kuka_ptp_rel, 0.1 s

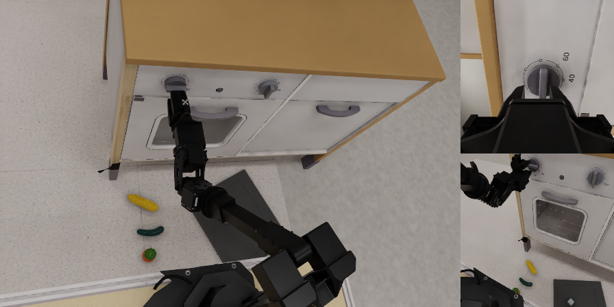R joints 20 5 47 24 -56 74, 374 83 550, 100 4 2, 2 -3 -100, 26. Camera 40 242 1112, 35 -37 -86, -16 -93 34

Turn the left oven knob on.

PTP_REL {A1 -0.02, A2 0.27, A3 -0.69, A4 0.28, A5 0.53, A6 -0.17}
GRIP(26.4)
